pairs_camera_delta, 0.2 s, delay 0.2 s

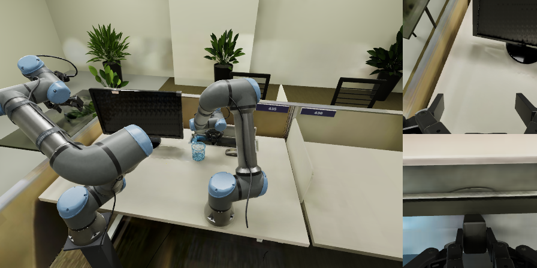R 93 47 1543, 3 71 70, 98 10 -15, 30. L -632 -111 1016, -8 44 89, 99 -7 12, 88. Camera 921, 0 -82 -57

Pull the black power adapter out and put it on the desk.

R: position x=+0 y=-6 z=-4 grip=-30
